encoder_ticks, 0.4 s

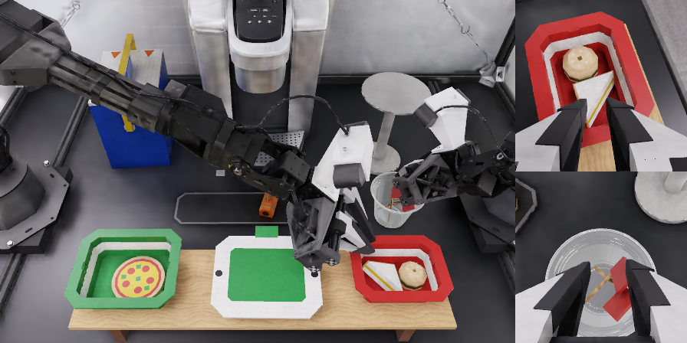R joints 39 -18 61 -51 66 126, 0 -249 116, 59 38 -71, 55 -83 1, 25. L joints -18 26 -7 7 19 -8, -177 -134 180, -20 -76 -62, -97 25 0, 14. Camera -497 0 668, 68 1 -74, 0 -100 -1
2496,1844,2739,1468,2794,3486,25,1846,2343,1973,2124,2266,1961,14

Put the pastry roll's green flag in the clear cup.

2279,1723,2688,1418,2647,3130,26,1846,2343,1973,2124,2266,1961,14
